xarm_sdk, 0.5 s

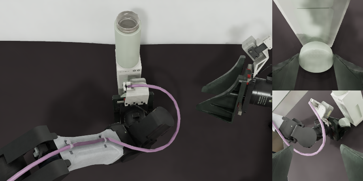R 269 -177 253, 30 94 -18, 74 -35 -57, 87. L 343 -11 44, 92 12 -37, 12 -99 -3, 59. Camera 5 -3 849, 42 -3 -91, -1 -100 3
right.set_servo_cartesian([268.5, -176.9, 253.3, -107.2, -53.2, -4.1])
right.set_gripper_position(846)
left.set_servo_cartesian([343.4, -10.9, 43.8, -175.9, -68.0, 3.0])
left.set_gripper_position(577)

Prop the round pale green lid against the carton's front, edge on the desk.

right.set_gripper_position(849)
left.set_servo_cartesian([346.0, -11.6, 37.7, -176.1, -67.8, 2.9])
left.set_gripper_position(174)
